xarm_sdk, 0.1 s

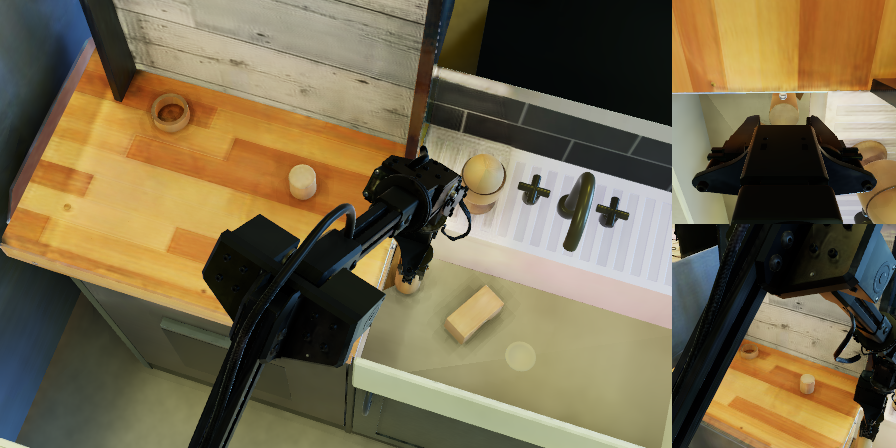R 365 -97 110, 0 0 -100, 100 2 0, 42. Camera 15 -132 1011, 36 13 -93, 33 -94 0
arm.set_servo_cartesian([365.5, -96.9, 110.0, 180.0, -0.1, 91.3])
arm.set_gripper_position(640)

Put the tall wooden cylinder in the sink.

arm.set_servo_cartesian([365.0, -99.0, 104.6, 179.8, 0.0, 91.2])
arm.set_gripper_position(645)
